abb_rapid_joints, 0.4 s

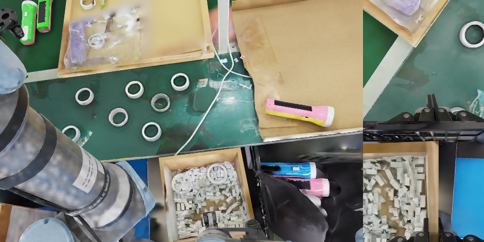R joints 12 -88 -149 -31 81 169, 108 33 10, 15 7 -99, -91 -38 -17, 12. L joints -33 -97 -116 -58 90 91, 374 636 123, 0 0 -100, -56 -83 0, 1. Camera 87 2 763, 35 23 -91, 27 -95 -13
T_ROB_R: MoveAbsJ [12.2,-88.2,-149.0,-30.6,80.5,169.0], vmax, fine, tool0;
T_ROB_R: g_MoveTo 11.8;
T_ROB_L: MoveAbsJ [-33.0,-96.6,-115.6,-57.6,89.9,90.6], vmax, fine, tool0;
T_ROB_L: g_MoveTo 0.6;

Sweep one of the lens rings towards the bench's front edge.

T_ROB_R: MoveAbsJ [12.5,-97.5,-149.2,-21.5,80.5,169.4], vmax, fine, tool0;
T_ROB_R: g_MoveTo 0.1;
T_ROB_L: g_MoveTo 0.0;
